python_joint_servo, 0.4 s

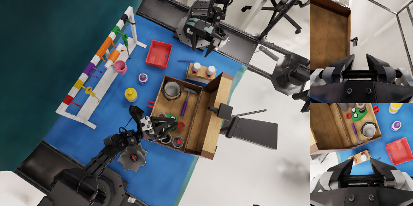R joints 28 -39 41 -9 61 39, -90 -234 230, -9 46 -88, 98 -13 -16, 49. L joints -2 6 53 42 -89 -128, -130 83 255, -62 -71 33, 42 5 91, 35. Camera -118 201 891, 12 -22 -97, -87 -49 0
right.servo_j([0.491, -0.685, 0.717, -0.149, 1.069, 0.676])
right.gripper.move(0.049)
left.servo_j([-0.041, 0.113, 0.931, 0.734, -1.549, -2.234])
left.gripper.move(0.035)

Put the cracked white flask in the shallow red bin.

right.servo_j([0.071, -0.972, 0.786, -0.008, 1.009, 0.063])
right.gripper.move(0.050)
left.servo_j([-0.030, 0.024, 0.926, 1.054, -1.466, -2.168])
left.gripper.move(0.036)
